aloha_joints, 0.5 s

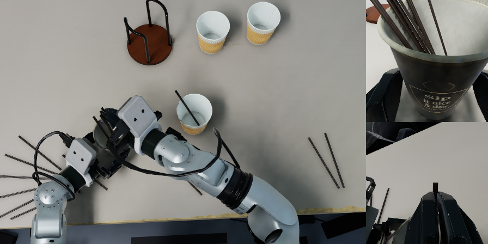R joints -60 -21 48 3 61 29 -12, 350 123 144, 56 79 -25, 79 -60 -12, 3. L joints -11 21 3 2 -10 10 -43, 328 124 41, 74 -63 -26, -65 -76 1, 61. Camera 65 -18 939, 32 0 -95, 1 -100 0
[-0.189, 0.375, 0.059, 0.036, -0.177, 0.181, -0.755, 0.75, -1.044, -0.372, 0.842, 0.050, 1.067, 0.500, -0.203, 0.04]

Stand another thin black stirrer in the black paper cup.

[-0.189, 0.375, 0.059, 0.036, -0.177, 0.181, -0.755, 0.71, -0.972, -0.377, 0.887, 0.027, 0.994, 0.415, -0.188, 0.00]
